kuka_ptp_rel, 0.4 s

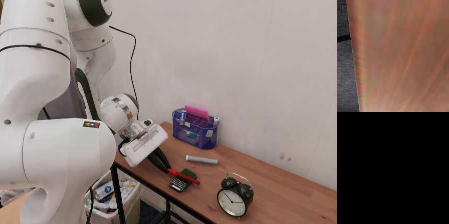R joints 47 37 -17 -129 -50 128 26, 419 73 23, 7 -76 -65, 100 8 1, 12. Camera -120 -385 653, 68 56 -48, 62 -78 -3

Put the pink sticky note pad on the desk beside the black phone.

PTP_REL {A1 -0.34, A2 0.05, A3 0.37, A4 0.18, A5 0.10, A6 -0.45, A7 -0.47}
GRIP(24.9)
